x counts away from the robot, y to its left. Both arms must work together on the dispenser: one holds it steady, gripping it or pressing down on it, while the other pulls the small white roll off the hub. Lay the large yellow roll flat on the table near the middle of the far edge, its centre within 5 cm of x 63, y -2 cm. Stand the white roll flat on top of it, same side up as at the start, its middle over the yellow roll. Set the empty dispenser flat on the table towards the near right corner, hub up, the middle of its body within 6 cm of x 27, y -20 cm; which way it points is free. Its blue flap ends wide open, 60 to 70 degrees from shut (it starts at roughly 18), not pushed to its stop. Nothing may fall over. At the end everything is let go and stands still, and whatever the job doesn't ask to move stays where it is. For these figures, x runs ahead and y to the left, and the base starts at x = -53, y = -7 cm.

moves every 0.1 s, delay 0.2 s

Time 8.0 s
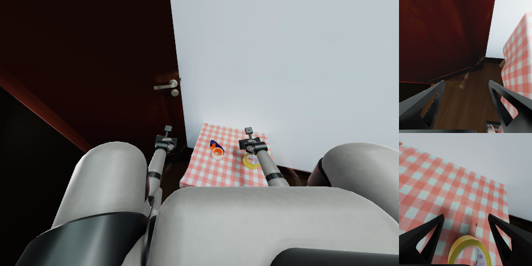C546 R588659381517568572597476499089e574603266 L442655384484566574597525499089e453602268

B520500507
B519500506
B519500506
B519500507
B520500507
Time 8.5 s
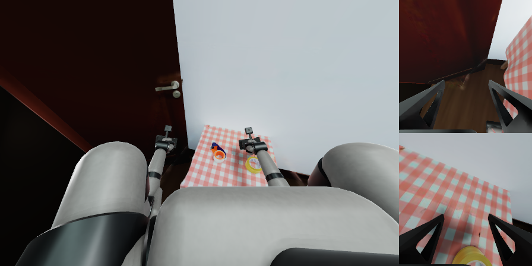C546 R588659381517568572597476499089e574603266 L442655384484566574597525499089e453602268

B520500507
B520500507
B520500506
B520499506
B520499507
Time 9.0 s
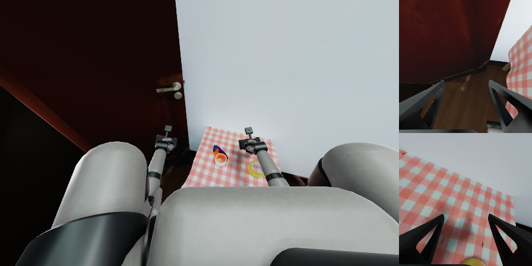C546 R588659381517568572597476499089e574603266 L442655384484566574597525499089e453602268

B520499507
B519500507
B519500506
B519500506
B520500507
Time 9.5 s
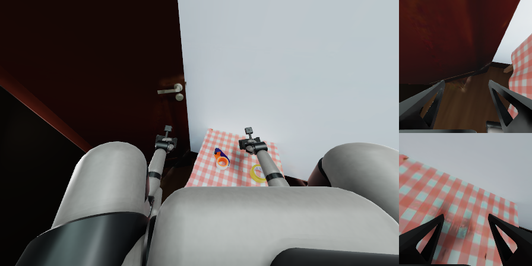C546 R588659381517568572597476499089e574603266 L442655384484566574597525499089e453602268

B520500507
B520500507
B520500506
B520500506
B520500506
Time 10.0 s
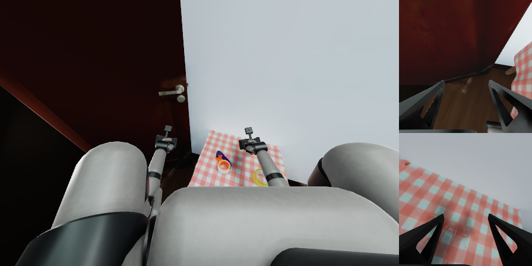C546 R588659381517568572597476499089e574603266 L442655384484566574597525499089e453602268

B515500505
B510500503
hold
hold
hold
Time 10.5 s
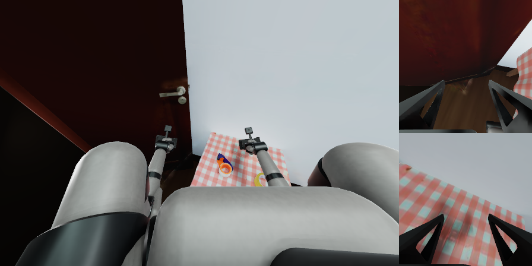C546 R588659381517568572597476499089e574603266 L442655384484566574597525499089e453602267

hold
hold
R502498494499499501460 L508498499499505499481
R505496488499498501460 L516495497499510499481
R510494479498497501473 L528491494498518498490
R512494471496496502493 L535491490497523498500
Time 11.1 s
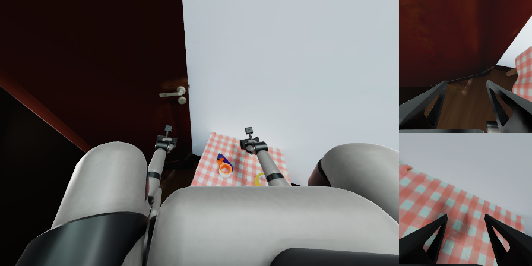C546 R588656380516567572597476501055e576603263 L445653385489566575597524493068e450602267

R514491465495494503500 L540491488496526497500
R516489462495493503500 L541489488496527497500
R517489460495494503500 L542487489497527498500
R515491459495494503500 L541481493498528498500
R514491459495493503500 L542479494499528497500
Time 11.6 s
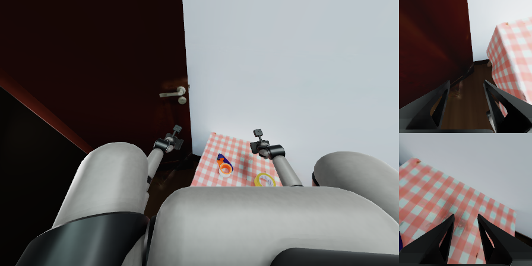C546 R595650364506572569598481511046e585602249 L466650378525571566585517450069e440597265

R514490459495493503500 L541479494499528497500
R513490459495493503500 L543480493498528497500
R512490460495493503500 L542481493498528498500
R512491459494493504500 L539483494499528498500
R511491459494493504500 L539484494498528498500
